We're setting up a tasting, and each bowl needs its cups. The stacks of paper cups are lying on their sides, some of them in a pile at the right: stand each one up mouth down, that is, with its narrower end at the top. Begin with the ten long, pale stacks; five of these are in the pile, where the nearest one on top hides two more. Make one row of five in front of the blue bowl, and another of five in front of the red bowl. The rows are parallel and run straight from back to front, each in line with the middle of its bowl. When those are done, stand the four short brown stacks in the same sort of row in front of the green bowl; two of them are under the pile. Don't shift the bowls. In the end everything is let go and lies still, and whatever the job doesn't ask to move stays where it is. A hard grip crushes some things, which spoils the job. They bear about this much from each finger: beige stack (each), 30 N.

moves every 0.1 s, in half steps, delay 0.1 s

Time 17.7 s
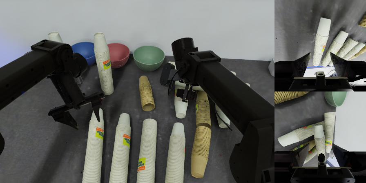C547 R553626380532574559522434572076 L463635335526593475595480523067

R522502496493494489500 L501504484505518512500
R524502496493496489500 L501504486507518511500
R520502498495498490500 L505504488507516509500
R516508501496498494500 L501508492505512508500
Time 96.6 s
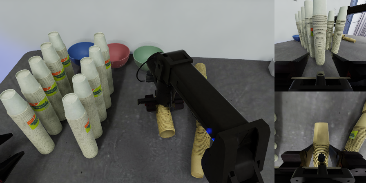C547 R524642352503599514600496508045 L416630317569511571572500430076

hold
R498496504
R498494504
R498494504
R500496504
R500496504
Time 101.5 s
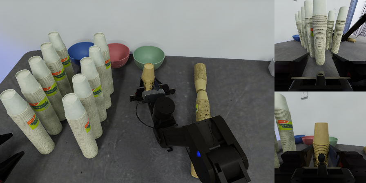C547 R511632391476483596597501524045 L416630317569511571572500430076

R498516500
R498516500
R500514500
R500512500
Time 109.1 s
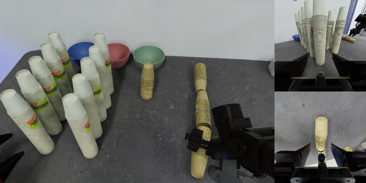C547 R554643319499591542407484534067 L416630317569511571572500430076

R496552520
R495538518
R495528514
R497516510502502500493
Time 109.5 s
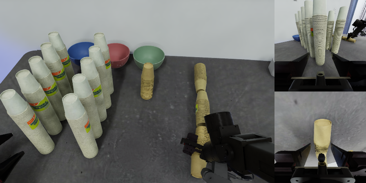C547 R553651322499591542407484534067 L416630317569511571572500430076

R498510506502502500493
R500504504500502502486
R500502504500500502486
R500502502500500500486
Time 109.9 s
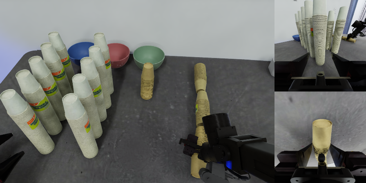C547 R553652322499591542407484534050 L416630317569511571572500430076

R500500502500500500486
R498482498500502500489
R494466494500502500491
R487438489502500502493
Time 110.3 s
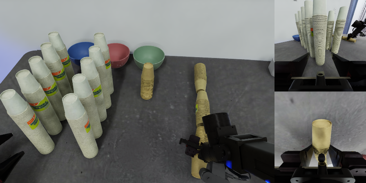C547 R553650322500591542407484534045 L416630317569511571572500430076

R485420485502500502493
R491446489
R497482492
R502502494
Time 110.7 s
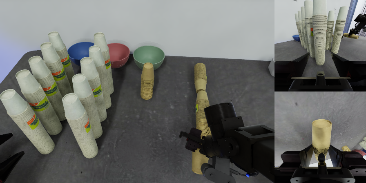C547 R551640320498590543407482533045 L416630317569511571572500430076

hold
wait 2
R491486507501508508504
R481474516501516516500
R472472524502524524500
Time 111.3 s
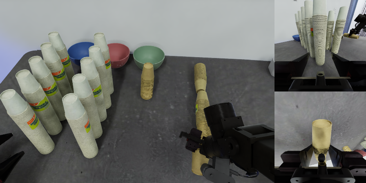C547 R550638321498590543410480538046 L416630317569511571572500430076

R464478527502528530500
R462486525501532534500
R460486529501532536500
R461486533501532536500
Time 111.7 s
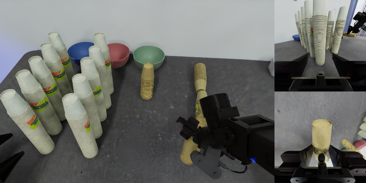C547 R544635325490589544424464554046 L416630317569511571572500430076

R459484535503532536500
R459484533503530536500
R459484535503530536500
R459484537501530536500
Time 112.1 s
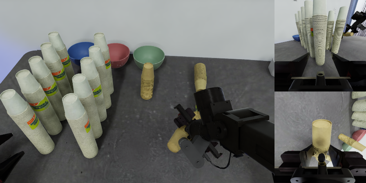C547 R537634331482586548444451567046 L416630317569511571572500430076

R459482537501528536500
R459482537501528536500
R459482539503528536500
R457482544503528538500
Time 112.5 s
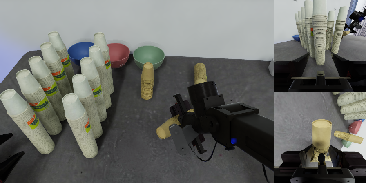C547 R531632337474582551468443576046 L416630317569511571572500430076

R457480546501530538500
R457480546501528538500
R459482543501528538500
R459484545501526538500
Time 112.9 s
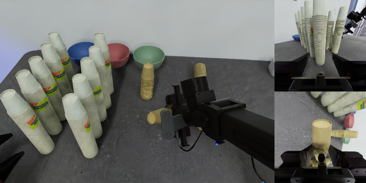C547 R524631344468576556495439579046 L416630317569511571572500430076

R461484545503526540500
R461484545503526540500
R464486547501526540500
R466488547501524540500
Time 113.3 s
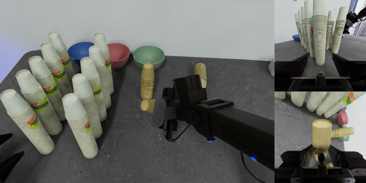C547 R518630352463569562522442578046 L416630317569511571572500430076

R469488545501524540500
R471490542501524538500
R473488542501524540500
R475490540499524540500
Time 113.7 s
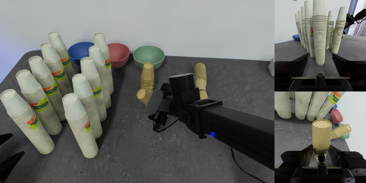C547 R514631358459562567547451574046 L416630317569511571572500430076

R477492540499524540500
R479492538499524542500
R481494536501524542500
R485494535501524542500
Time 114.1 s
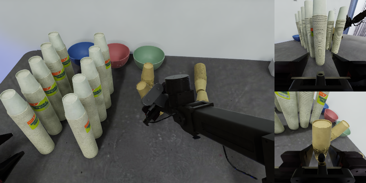C547 R511632364457555572568467565046 L416630317569511571572500430076

R487496533499524542500
R488500531499524542500
R490502531499524540500
R494496523502514528500
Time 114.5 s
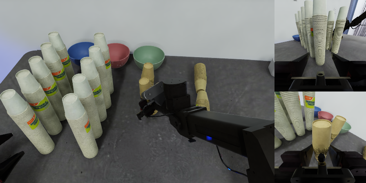C547 R510635369457547577583487554046 L416630317569511571572500430076

R495498516503508518500
R495500516505506514500
R497506514505506512500
R497508512503506510500
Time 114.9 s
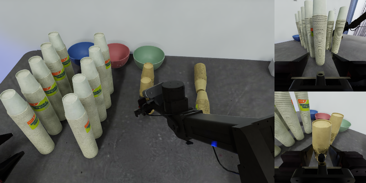C547 R509636371456542579586495550046 L416630317569511571572500430076

R497512510501506510500
R497516508501504510500
R498520506499504508500
R498518504
